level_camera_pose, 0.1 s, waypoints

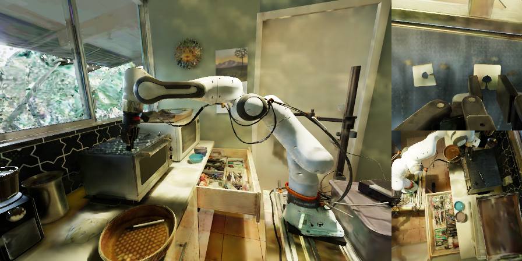R -311 220 691, -19 98 2, -10 0 -100, 20. Camera 495, -1 21 98, 100 4 0
R422555423481598502490500400020

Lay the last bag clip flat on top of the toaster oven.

R421555423480598502490500401000
